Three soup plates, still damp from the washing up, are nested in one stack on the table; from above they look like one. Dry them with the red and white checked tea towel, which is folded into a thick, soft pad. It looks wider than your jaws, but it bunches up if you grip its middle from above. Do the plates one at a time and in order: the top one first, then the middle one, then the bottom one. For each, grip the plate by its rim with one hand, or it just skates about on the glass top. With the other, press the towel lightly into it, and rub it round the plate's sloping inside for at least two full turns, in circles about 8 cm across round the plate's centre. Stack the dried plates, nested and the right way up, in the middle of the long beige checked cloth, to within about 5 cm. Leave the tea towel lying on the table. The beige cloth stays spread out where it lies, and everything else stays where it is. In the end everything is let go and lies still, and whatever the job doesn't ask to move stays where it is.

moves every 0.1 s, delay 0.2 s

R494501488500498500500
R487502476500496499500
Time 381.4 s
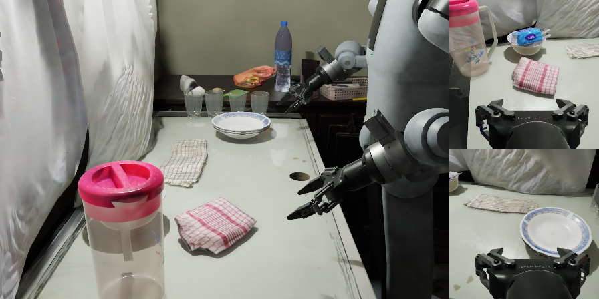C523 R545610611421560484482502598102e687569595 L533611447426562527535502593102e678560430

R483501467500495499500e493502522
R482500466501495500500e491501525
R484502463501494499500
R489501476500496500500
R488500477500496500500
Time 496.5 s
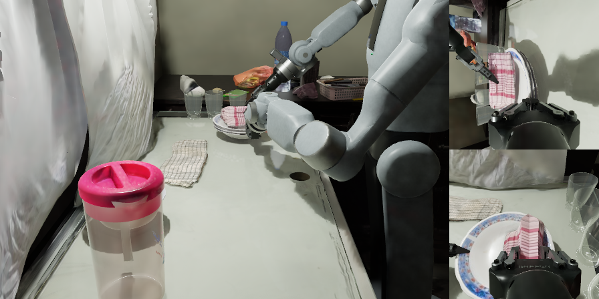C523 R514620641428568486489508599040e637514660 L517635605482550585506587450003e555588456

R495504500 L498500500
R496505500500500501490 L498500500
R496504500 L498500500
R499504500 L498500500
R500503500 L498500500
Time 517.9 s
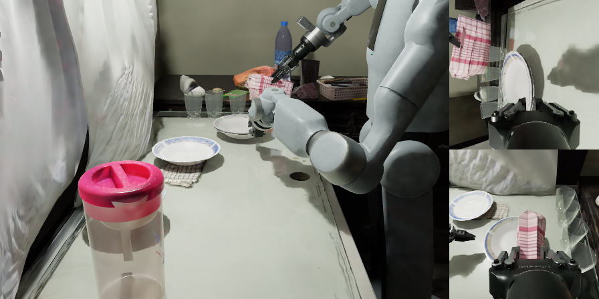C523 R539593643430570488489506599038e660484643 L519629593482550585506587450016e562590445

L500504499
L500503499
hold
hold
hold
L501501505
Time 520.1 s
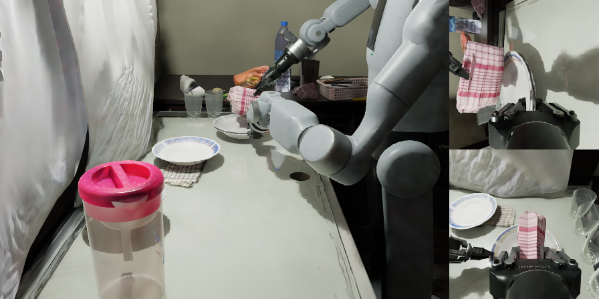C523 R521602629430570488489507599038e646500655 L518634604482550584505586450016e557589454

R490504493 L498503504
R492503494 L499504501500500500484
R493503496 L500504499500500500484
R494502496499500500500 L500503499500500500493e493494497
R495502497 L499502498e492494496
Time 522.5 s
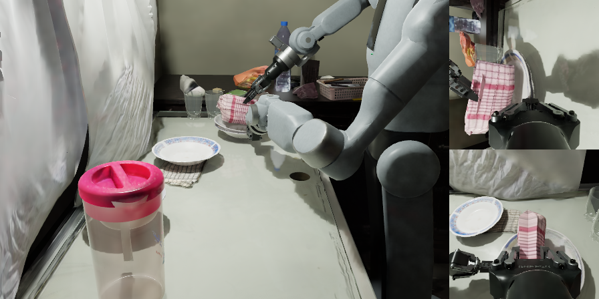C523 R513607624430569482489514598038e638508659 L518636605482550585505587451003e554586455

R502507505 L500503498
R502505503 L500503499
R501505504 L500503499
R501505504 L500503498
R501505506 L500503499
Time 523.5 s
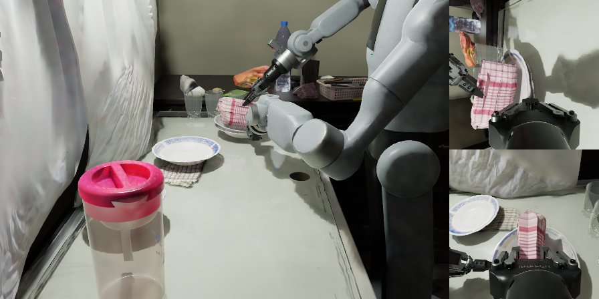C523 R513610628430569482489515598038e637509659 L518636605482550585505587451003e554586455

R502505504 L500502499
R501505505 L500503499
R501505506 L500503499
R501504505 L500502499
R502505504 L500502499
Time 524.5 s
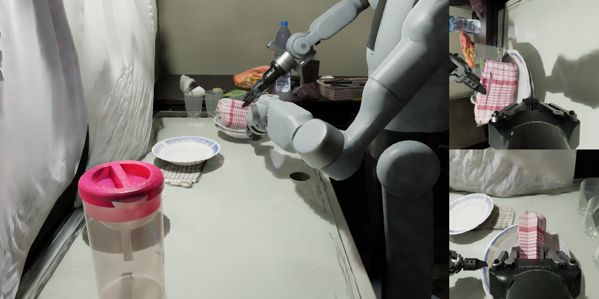C523 R512613633430569482489515598038e636510660 L518636605482550585505587451003e554586455

R502506505 L500502499
R502505504 L500502499
R501505504 L500502499
R501506504 L500502499
R501506505 L500502499
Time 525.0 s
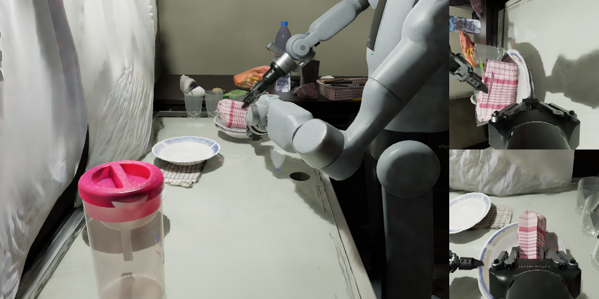C523 R512614634430569482489515598038e636510660 L518636605482550585505587450003e554586455

R502505504 L500502499
R502506504 L500502499
R502507504 L500502499
R502507504 L500502499
R502506503 L500502499
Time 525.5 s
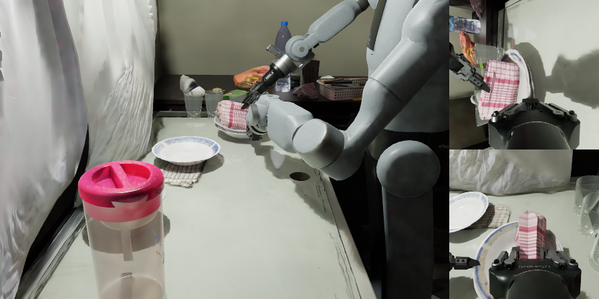C523 R512616636430569482489515598038e635511660 L518636605482550585505587450003e554586455

R502506503 L500502499
R502506504 L500502499
R502507504 L500502499
R502506503 L500502499
R502506502 L500502499
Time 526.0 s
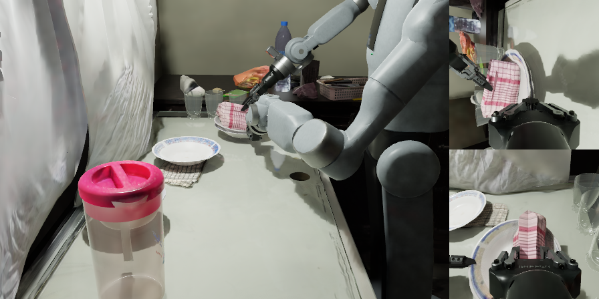C523 R512618638430569482489515598038e634512660 L518636605482550585505587450003e554586455

R502507503 L500502499
R502508503 L500502499
R502508503 L500502499
R502508502 L500502499
R502507502 L500502499
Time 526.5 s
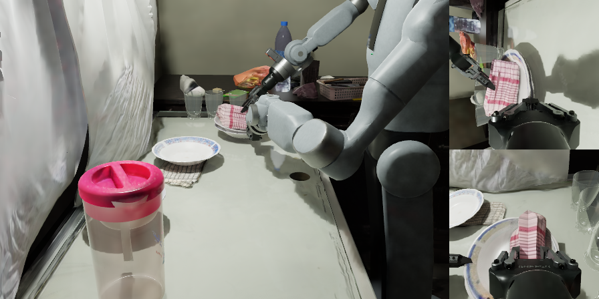C523 R511620639430569482489515598038e633513661 L518636605482550585505587450003e554586455

R503508502 L500502499
R503509502 L500502499
R500500500500500500500 L500502499
R500500500 L500502499
L500502499
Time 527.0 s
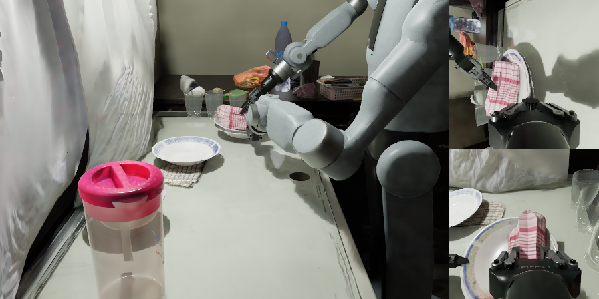C523 R511621639429568481489515598038e632514661 L518636605482550585506587450003e554586455

R501502502 L500502499
R502502502 L500502499
R493502497499500505500 L500502499
R484502492499500510500 L500502499
R485506482498500505500 L500502499
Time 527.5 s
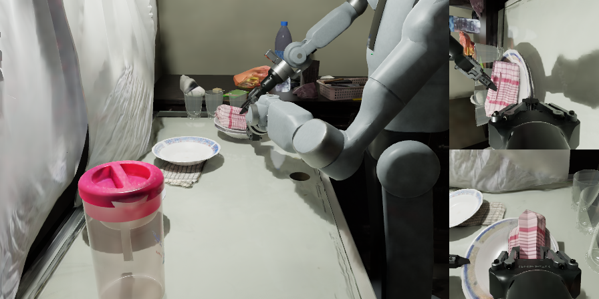C523 R508620639426565481488515598038e631515661 L518636605482550585506587450003e554586455

R487507475496500501500 L500502499
R493504469496499498500
R501505466496499496500
R512504468496499493500
R521505470496499491500
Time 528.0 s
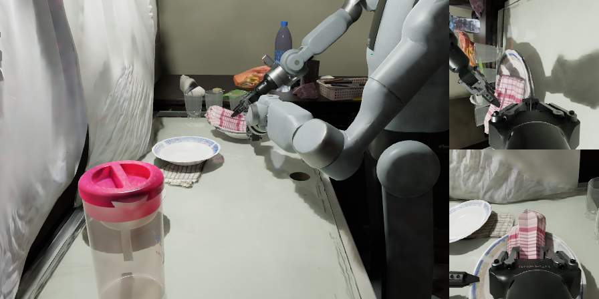C523 R502621628424561479488519597038e628519662 L518636605482550585506587450003e554586455

R529504480498499490500
R534504487499498489500
R537503498500499490500
R537503507501499491500
R532503516502499493500
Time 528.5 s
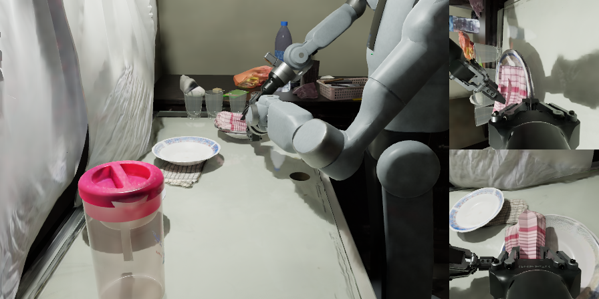C523 R514621620434571476491524597038e631515661 L518636605482550585506586450003e554586455

R524503524503500496500
R512504530504500500500
R503505534505501503500e499490499
R493505533504501505500e494496501
R485505529504500507500
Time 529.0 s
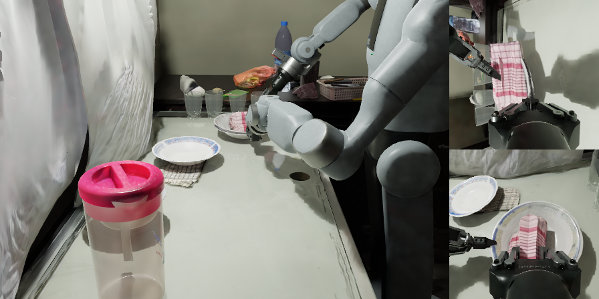C523 R522621631436574479490519598037e636510660 L518636605482550585506587450003e554586455

R477505520503501509500
R474506512501501508500
R473507500499500507500
R472506494499500506500
R478505483498500504500
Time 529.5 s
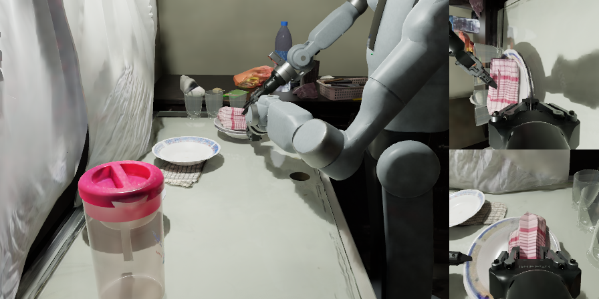C523 R509622638425564481488515598037e631514661 L518636605482550585506587450003e554586455

R482503477497500502500
R493504471496500498500
R502505467496499495500
R515506467496498492500
R523507468496498490500
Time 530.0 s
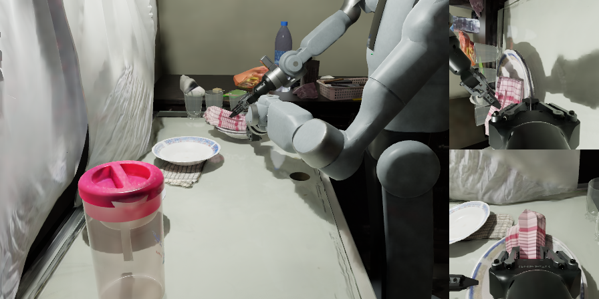C523 R501622628424561479488519597037e627520662 L518636605482550585506587450004e554586455

R532506479498499489500
R536505487499499489500
R538505498500499489500
R538505506501499490500
R533504516502499493500
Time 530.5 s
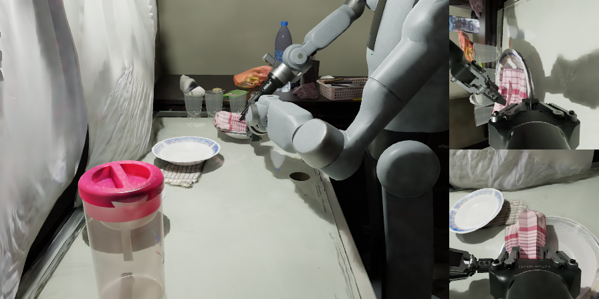C523 R513621620434571476491524597037e630516661 L518636604482550585506586450003e554586455

R527505523503499496500
R515506530504500500500e503483497
R505504534505501503500e499487498
R495505533505501504500
R486505530504501506500
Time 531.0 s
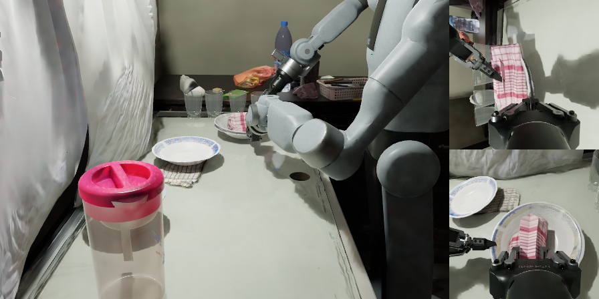C523 R520622632435573479490519598037e633510660 L518636605482550585506586450003e554586455

R477505520502500508504
R474507513501500509500
R473507502500501508500
R474507494499501506500
R478505483497500503500
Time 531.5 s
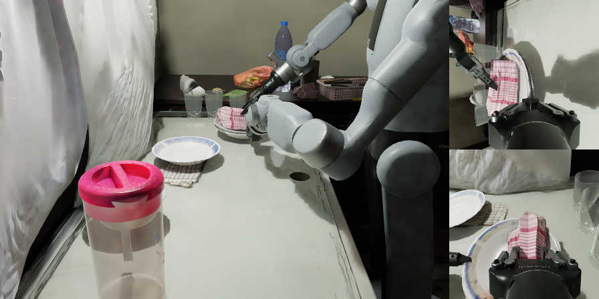C523 R509622638425564481488515598037e630514661 L518636605482550585506587450003e554586455

R483504477497500501500
R494505472496500498500
R504506467495499495500
R516507467496498492500
R524508468497498490500
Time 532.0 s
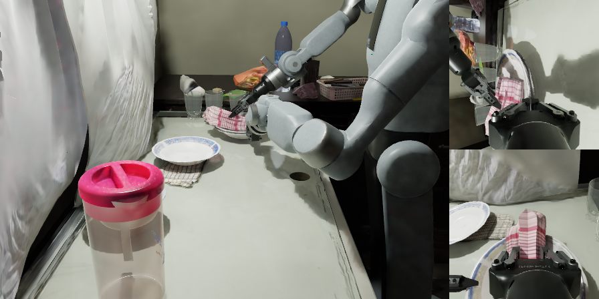C523 R501622628423561479489520597037e626521662 L517636605482550585506587450004e554586455

R530507479498499489500
R530506488499499490500
R528507493499499492500
R520507494499499494500
R519508498500499495500
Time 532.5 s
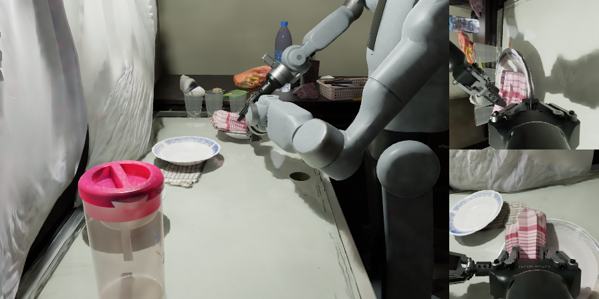C523 R509621619432569476490524597037e628518661 L518636604482550585506586450003e554586455

R519508500500499495500
R519508501500499495500
R517508501500499496500
R516508501500500496500
R515508501500500496500
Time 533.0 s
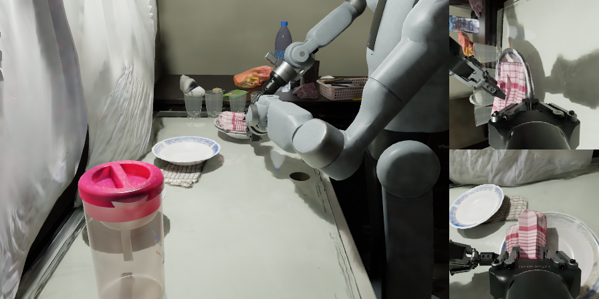C523 R514621620435572475490524597037e630514661 L518636604482550585506586450003e554586455

R514508500501499496500
R514508501501499496500
R513508501500500496500
R511507501500500497500
R509507500
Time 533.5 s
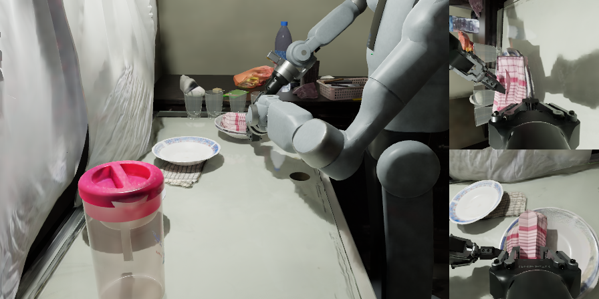C523 R517622621437574476491524597037e631513661 L518636604482550585506586450003e554586455

R508507499
R508507499
R500500500500500500500
R500500500
hold
hold
R502501500
R502501500
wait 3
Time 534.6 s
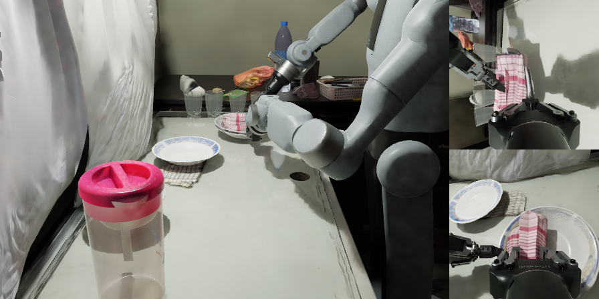C523 R517622621437574476491524597037e632511661 L518636604482550585506586450003e554586455

hold
R511500511501500499500
R521499522503500498500
R516501521503500499500
R503502522503500502500
R498501529504501504500
R490500534505501506500
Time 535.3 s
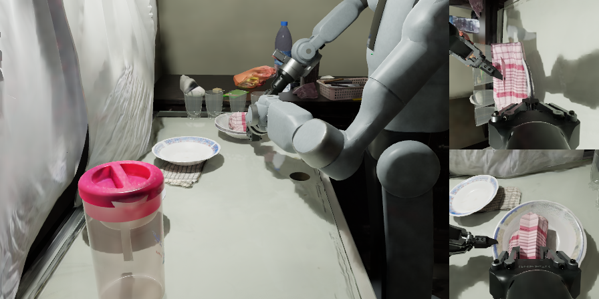C523 R522622627437574477489521597037e634508660 L518636604482550585505586450003e554586455

R482500531504501508500
R473501523502501509500
R469502514501501509500
R466501502500501509500
R466499495499501508500
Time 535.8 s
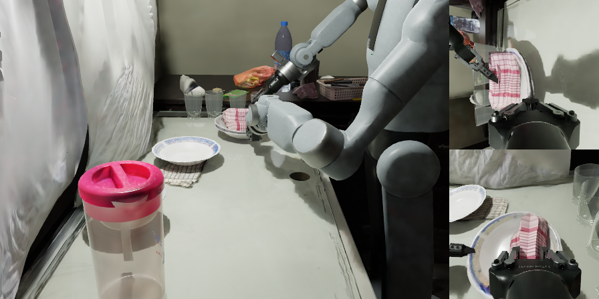C523 R513622638427566481488515598037e632511661 L518636605482550585506587450003e554586455

R472498484498500506500
R476498478497500504500
R486498471496500500500
R496499468496500496500
R509500467496499494500
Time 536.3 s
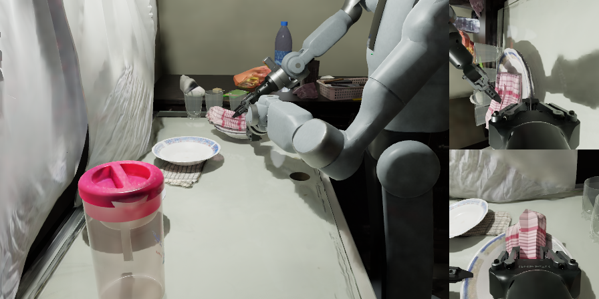C523 R502623630423560479488518598037e627519662 L517636604482550585506587450004e554586455

R517500468496498492500
R526501479497499490500
R530500488499499490500
R534501498500499491500
R533500505501499492500
